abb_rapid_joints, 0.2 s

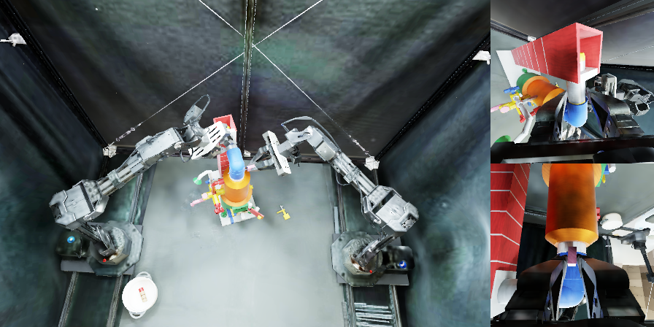R joints -48 5 -11 48 75 109, 223 -37 337, -25 73 -64, -94 -33 0, 9. L joints 34 1 -19 -2 61 -79, 270 42 382, 37 -61 -70, 23 -67 71, 36. Camera -207 7 1226, 44 -2 -90, 4 -100 4
T_ROB_R: MoveAbsJ [-47.6,5.5,-10.5,48.2,74.6,109.0], vmax, fine, tool0;
T_ROB_R: g_MoveTo 9.3;
T_ROB_L: MoveAbsJ [34.2,0.8,-18.7,-2.3,60.5,-79.1], vmax, fine, tool0;
T_ROB_L: g_MoveTo 36.0;

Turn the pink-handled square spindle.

T_ROB_R: g_MoveTo 7.3;
T_ROB_L: MoveAbsJ [33.2,0.6,-17.8,-2.3,60.0,-79.7], vmax, fine, tool0;
T_ROB_L: g_MoveTo 33.8;
